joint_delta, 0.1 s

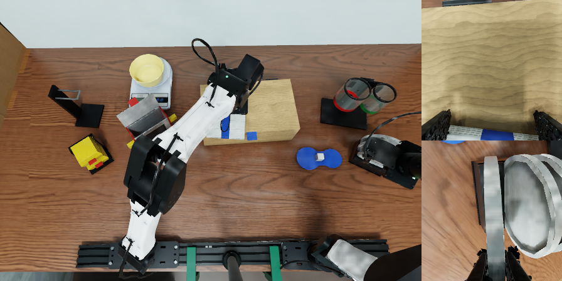R joints -38 80 58 -48 -4 -101, 241 -433 136, 30 -16 -94, 82 -45 34, 8. L joints -35 125 110 -57 -16 -31, 436 8 118, 39 7 -92, 1 -100 -8, 60. Camera 64 34 799, 35 3 -94, 1 -100 -3

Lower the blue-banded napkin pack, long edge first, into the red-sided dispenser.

R503552547454512499492 L485479469490523507501
